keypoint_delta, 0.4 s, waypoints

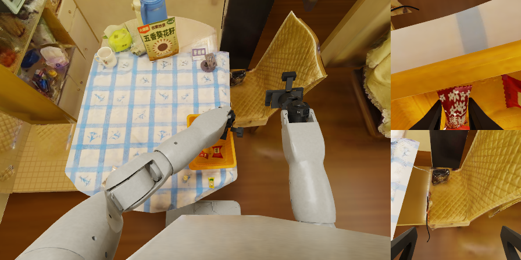R 353 693 439, 10 61 79, 99 -15 -1, 89. L 117 899 323, -1 100 -1, -23 -1 -97, 28. Base. Head 0 69. Camera 932, 0 93 36, 100 0 0

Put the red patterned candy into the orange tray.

R500500500 L496512502506501526494500472 B500500499 E500500
